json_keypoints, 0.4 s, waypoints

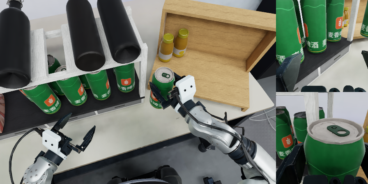R 364 -110 212, 91 40 -5, 40 -91 -1, 66. L 295 145 142, 79 -61 -5, -61 -79 1, 85. Camera 64 9 681, 49 -8 -87, -16 -99 0
{"right": {"points": [254.2, -158.9, 217.8, 346.5, -71.3, 212.3, 381.1, -149.6, 211.9]}, "left": {"points": [200.6, 218.3, 147.8, 263.5, 103.6, 142.3, 327.4, 186.6, 140.9]}}

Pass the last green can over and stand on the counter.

{"right": {"points": [241.3, -107.6, 221.2, 311.8, -4.1, 216.5, 357.0, -60.0, 215.9]}, "left": {"points": [201.1, 194.2, 151.5, 235.2, 67.6, 146.0, 317.6, 134.2, 144.1]}}
